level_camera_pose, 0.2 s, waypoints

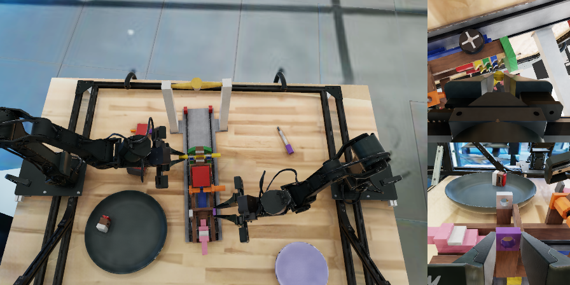R 32 942 190, -97 25 -6, -6 0 100, 20. L -85 941 363, 85 49 21, -6 -30 95, 13. Camera 1037, 2 92 40, 100 -2 0
R508735298403525494494500600020 L479735341585549521494470595013

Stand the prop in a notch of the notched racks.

R508736297404526494493500600000 L479737341585549518494475597000
